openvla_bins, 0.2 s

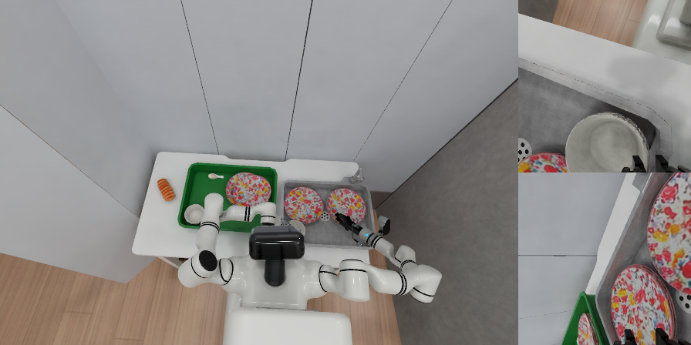R 379 215 1327, -58 -40 71, 29 71 64, 26. L 127 293 1354, 29 39 88, -91 41 12, 18. Camera 1435, 0 -46 -89

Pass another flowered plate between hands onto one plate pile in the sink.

128 128 128 128 128 128 118 117 119 119 134 128 111 77
